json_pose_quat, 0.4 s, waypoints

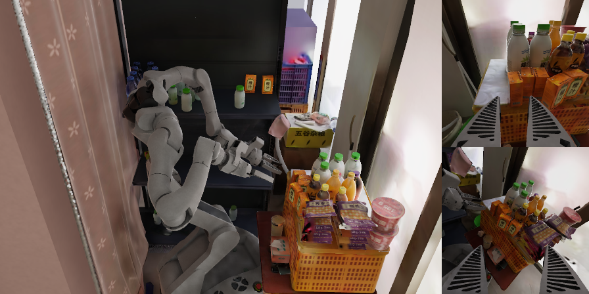R 357 -248 621, 75 6 -66, 35 -88 32, 119. L 604 0 425, 76 -44 -47, -50 -86 0, 58. Camera -281 -1383 1661, 31 77 -56, 93 -37 0
{"right": {"position": [0.357, -0.248, 0.621], "rotation": [0.074, 0.881, 0.235, 0.403], "gripper": 0.119}, "left": {"position": [0.604, 0.000, 0.425], "rotation": [0.134, 0.829, -0.224, 0.495], "gripper": 0.058}}

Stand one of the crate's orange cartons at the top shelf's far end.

{"left": {"position": [0.606, -0.006, 0.432], "rotation": [0.136, 0.824, -0.229, 0.499], "gripper": 0.059}}
